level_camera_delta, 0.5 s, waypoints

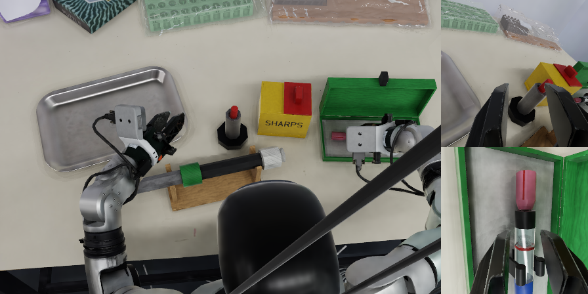R 292 875 509, -34 79 51, 1 -54 84, 26. L -87 748 479, 51 16 85, 80 -45 -39, 31. Camera 908, 0 87 48, 100 0 0

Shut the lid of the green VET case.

R505482492500500502499 L500500500500500500499
